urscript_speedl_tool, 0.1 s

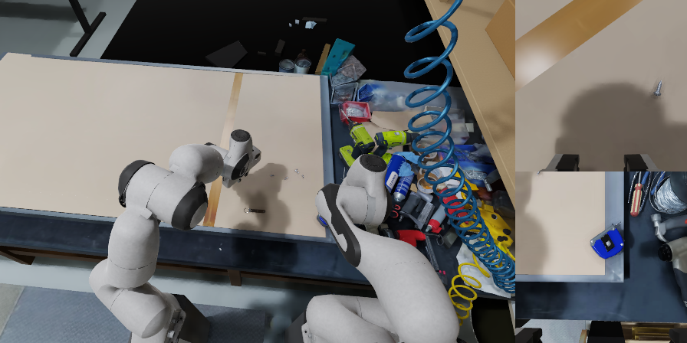R 302 890 431, -2 100 0, 100 2 -9, 78. L -47 1083 686, -1 100 2, 68 -1 74, 29. Camera 1154, 2 83 55, 100 -2 0

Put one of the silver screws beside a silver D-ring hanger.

speedl(in_tool([0.000, 0.000, 0.000, 0.00, 0.00, 0.00]), a=5) # right
rq_move(0) # right
speedl(in_tool([0.077, 0.050, 0.001, 0.00, 0.01, 0.37]), a=5) # left
rq_move(157) # left
